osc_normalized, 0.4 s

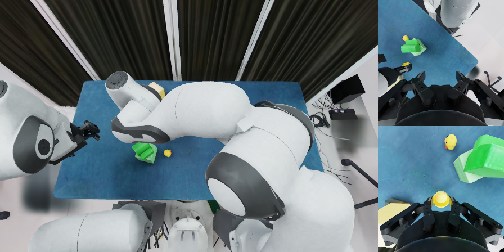R 409 264 74, 0 -1 -100, -85 53 0, 43. L 240 389 246, 0 0 -100, -70 71 0, 85. Camera 114 21 851, 37 4 -93, 12 -99 0

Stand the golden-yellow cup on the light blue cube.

[-0.075, -0.348, 0.255, 0.000, 0.000, 0.000, 0.92, 0.000, 0.000, 0.000, 0.000, 0.000, 0.000, -0.99]
